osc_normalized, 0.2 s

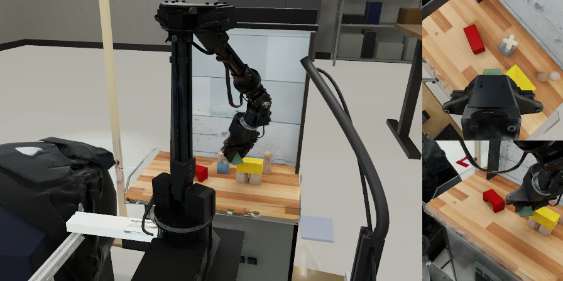R 268 -52 92, 30 32 -90, 74 -67 1, 30. Camera -488 -131 451, 90 16 -39, 18 -98 1

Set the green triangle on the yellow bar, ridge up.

[0.096, -0.080, 0.071, -0.014, -0.024, 0.319, 1.00]
